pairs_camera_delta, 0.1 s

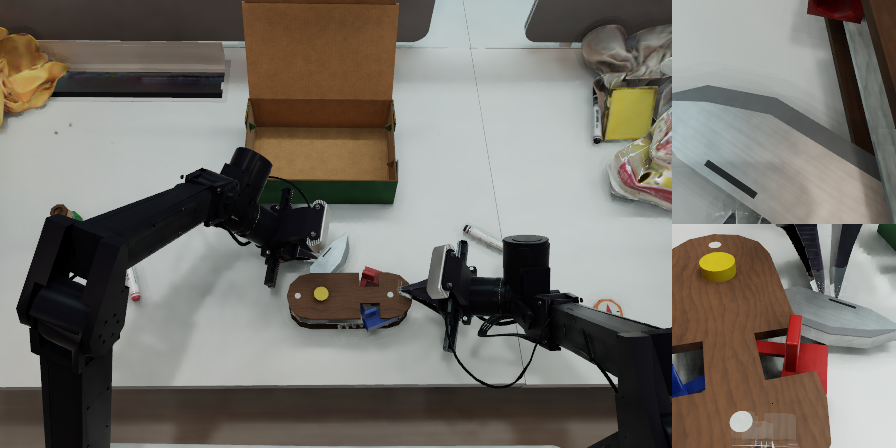R 106 100 833, -90 -1 43, 22 -88 43, 0. L -39 50 905, 67 41 62, -13 89 -44, 0. Camera 848, 1 -46 -89

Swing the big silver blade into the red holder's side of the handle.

R: position x=+1 y=+8 z=+7 rotation rx=-2.3 ry=+1.9 rz=-0.1 | L: position x=+13 y=+8 z=-5 rotation rx=-1.1 ry=+4.0 rz=+7.6
